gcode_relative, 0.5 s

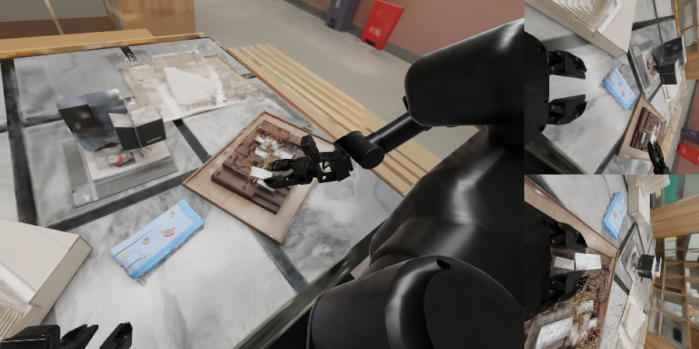R 430 -60 112, 66 53 -54, 64 -76 3, 42. L 244 490 152, 57 -35 -74, -53 -85 0, 39. Camera 59 337 732, 46 -46 -75, -58 -80 13

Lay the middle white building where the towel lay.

T1 G91 G1 X-96.2 Y217.0 Z-47.2 A-0.9 B-1.4 C30.7 S0.0
T2 G91 G1 X0.0 Y0.0 Z0.0 A0.0 B0.0 C0.0 S40.1
